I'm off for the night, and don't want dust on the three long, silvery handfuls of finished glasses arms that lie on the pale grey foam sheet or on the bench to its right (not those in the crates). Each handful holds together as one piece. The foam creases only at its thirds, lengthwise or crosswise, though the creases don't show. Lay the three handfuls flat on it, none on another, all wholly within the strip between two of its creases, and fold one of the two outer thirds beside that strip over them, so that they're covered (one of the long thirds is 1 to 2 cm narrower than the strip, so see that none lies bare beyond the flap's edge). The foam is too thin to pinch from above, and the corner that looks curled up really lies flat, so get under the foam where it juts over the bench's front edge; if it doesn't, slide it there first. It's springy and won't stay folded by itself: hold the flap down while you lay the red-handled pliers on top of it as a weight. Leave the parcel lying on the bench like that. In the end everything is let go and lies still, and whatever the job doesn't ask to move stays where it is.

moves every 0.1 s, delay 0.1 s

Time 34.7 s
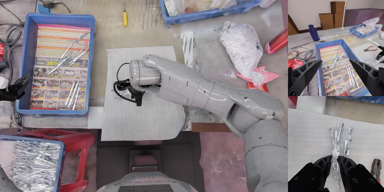C578 R493713297479598498491500600019e574632264 L401660303528557577594501466079e428649194

R498511497499502500490
R498507498
R498506499
R498507499e496508493
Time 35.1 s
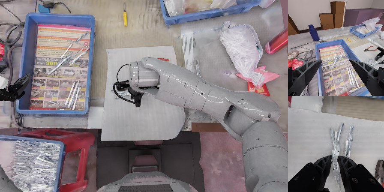C578 R493716297479598499493500600019e573634263 L401660303528557577594501466079e428649194

R499506498e497507493
R498503496499501501514
R498501498500501500511
R498501498500500500508
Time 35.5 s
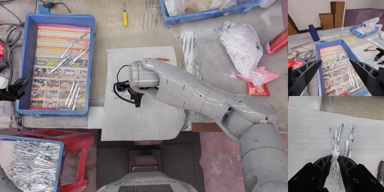C578 R493717297479598499493500600024e572636261 L401660303528557577594501466079e428649194

R498501498
R499501498
hold
R500488499
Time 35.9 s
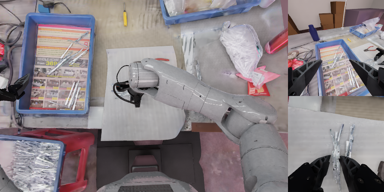C578 R493717297479598499493500600029e572636261 L401660303528557577594501466079e428649194

R500474499
R500480503
R501493504
R502499502
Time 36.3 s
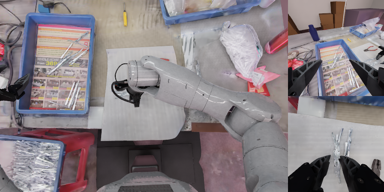C578 R492711296479598499493500600029e574634262 L401660303528557577594501466079e428649194

R501499501
R501499501
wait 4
R506500502500498500500
R512499503500496500500
R516499504500496500500
R515499503500495500500
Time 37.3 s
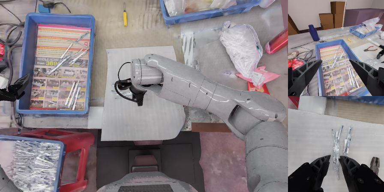C578 R495711297479598498490500599029e576633263 L401660303528557577594501466079e428649194

R515499503500495499500
R512499503500496499500
R512499504501496500500
R513499503501495500500
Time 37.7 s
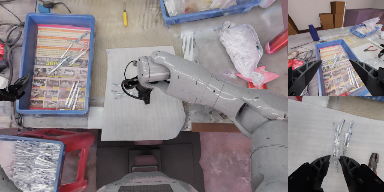C578 R501710298479598496483500599029e580630263 L401660303528557577594501466079e428649194

R515500503500495500500
R515499504500495500500e508499496
R515499504500496499500e508499496
R512500502500497500500
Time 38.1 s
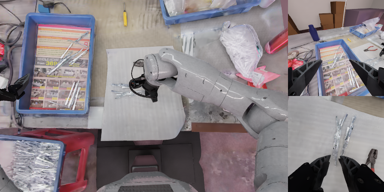C578 R507710300480598495476500597029e584629263 L401660303528557577594501466079e428649194

R512500502500496500500
R514499504500495500500
R515499504500495500500
R516500504500496500500
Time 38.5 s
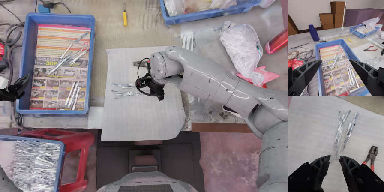C578 R511709300480598493469500595029e587627262 L401660303528557577594501466079e428649194

R516500504500495500500
R512500503500496499500
R512500503501497499505
R513500503501495500505
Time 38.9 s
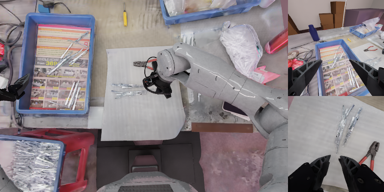C578 R517709302480598492464500593029e590625262 L401660303528557577594501466079e428649194

R515501503500495500500
R515500504500495500500
R516500504500495499500
R510500503
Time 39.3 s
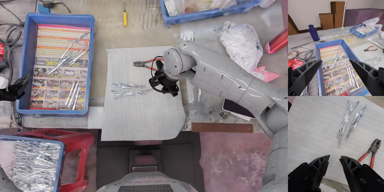C578 R522709303481598491457500590033e593623261 L401660303528557577594501466079e428649194

R510501503500497500500
R513501502500495500500
R517501503500495499500
R515500504500494500500
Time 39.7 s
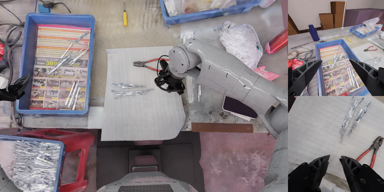C578 R527709304481598489451500587033e594622261 L401660303528557577594501466079e428649194

R514500504500495500500
R515501504500495499500
R515501503500494499500
R516501504501495500500
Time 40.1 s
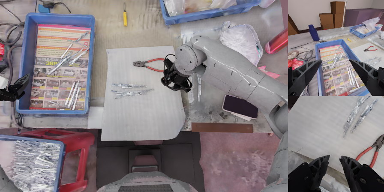C578 R532709305482598488444500583033e596620261 L401660303528557577594501466079e428649194

R516501504501495500500
R513501503500496499500
R512501503500495499505
R514501503500494500505
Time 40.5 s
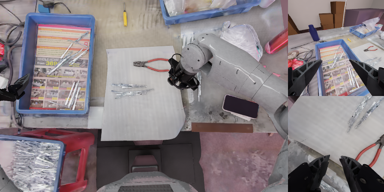C578 R537709306483598487438500578034e598619260 L401660303528557577594501466079e428649194

R516501503500494500500
R516501504500494500500
R511501503500496499500
R511501503500496499500
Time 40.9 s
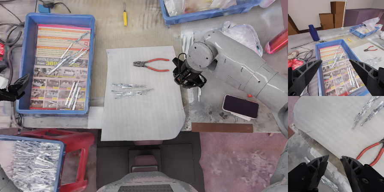C578 R543709308484598485431500573037e599617260 L401660303528557577594501466079e428649194

R512502502500493500500
R516502503500493500500
R514502503500494499500
R514502504501494499500
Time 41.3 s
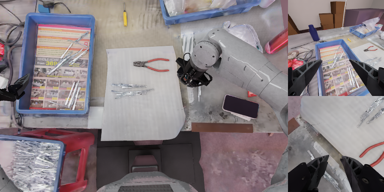C578 R548710309486598484425500566037e600616260 L401660303528557577594501466079e428649194

R514502503500492500500e502493503
R515502503500492500500e502493503
R511501504501495499500
R509501503500495500500
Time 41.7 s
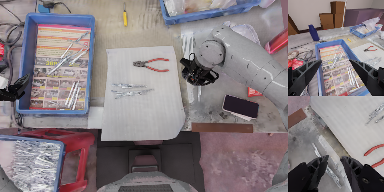C578 R553710310488598483418500558037e601614261 L401660303528557577594501466079e428649194

R509502502500492500500
R510502503500492499500
R506502502500495500500
R505501502500494500505
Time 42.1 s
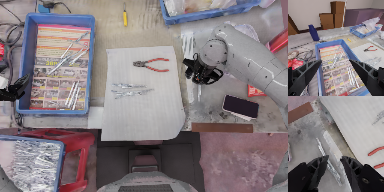C578 R557711311490598482413500549037e601614261 L401660303528557577594501466079e428649194

R506502501500492500505
R506502502500493500500
R504502501500495500500
R503501501500494500500
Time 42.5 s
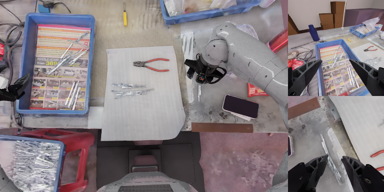C578 R559711311492598481409500541042e601613262 L401660303528557577594501466079e428649194

R503501501500492500500
R503501502501491500500
R502501501500494500500
R502501501500494500500
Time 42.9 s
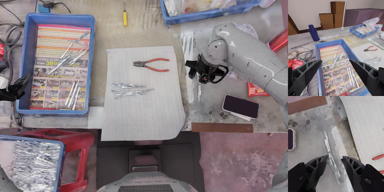C578 R561711312494598480405500531042e600613262 L401660303528557577594501466079e428649194

R503502501500491500500
R502502501500491500500
R502502501500490500500
R503501501500488500500
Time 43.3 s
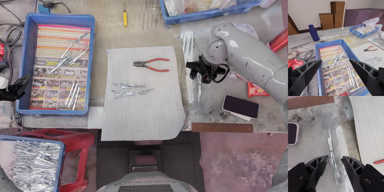C578 R562712312496598480402500519042e600613263 L401660303528557577594501466079e428649194

R502501501500493500500
R501501501500492501500
R502501500500488500500e498494505
R503502500500491500500e498492506
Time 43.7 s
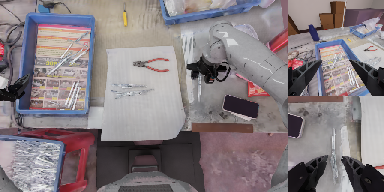C578 R564712312499598479400500505042e599613263 L401660303528557577594501466079e428649194

R503501501500494500500
R502500501
hold
hold
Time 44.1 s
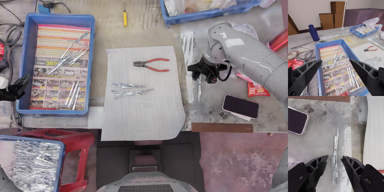C578 R565713312500598479400500498042e599611265 L401660303528557577594501466079e428649194

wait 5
R501506500
R501510500
R501512498
R500509499
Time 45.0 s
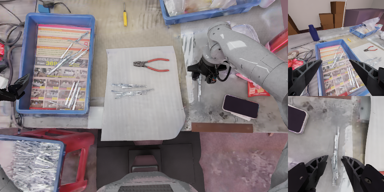C578 R565715313500598480400500497042e598612265 L401660303528557577594501466079e428649194

R500508499e495496506
R500508499e495495507
R503507501
R501505501
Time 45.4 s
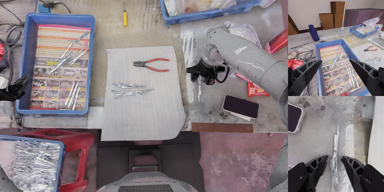C578 R565718312500598479400499498042e596612266 L401660303528557577594501466079e428649194

R500503499500500499460
R500502498500500500460e499497503
R500501498500500500473
R500500499500500500481
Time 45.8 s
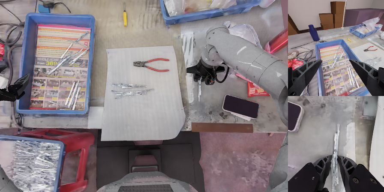C578 R565719313500598480400500498020e596611267 L401660303528557577594501466079e428649194

R500501499499500500481
R500501500499500500481
R500488500
R500474499
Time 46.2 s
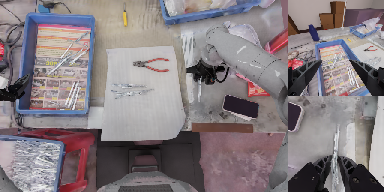C578 R565718312500598478400500497020e595611267 L401660303528557577594501466079e428649194

R501479503
R502492504
hold
hold
